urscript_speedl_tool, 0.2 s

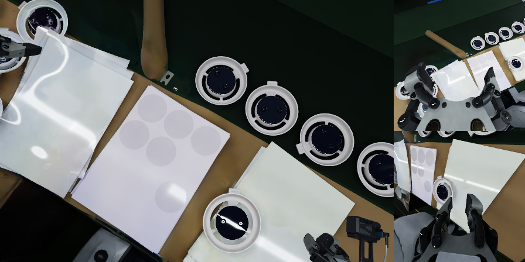R 256 799 -64, -27 77 58, 86 46 -21, 31. L -307 556 324, 66 56 50, 61 -1 -79, 121. Camera 954, 0 98 22, 100 0 0

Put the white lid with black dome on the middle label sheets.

speedl(in_tool([-0.108, -0.054, 0.065, 0.27, -0.25, 0.23]), a=5) # right
rq_move(192) # right
speedl(in_tool([0.000, 0.000, 0.000, 0.00, 0.00, 0.00]), a=5) # left
rq_move(0) # left
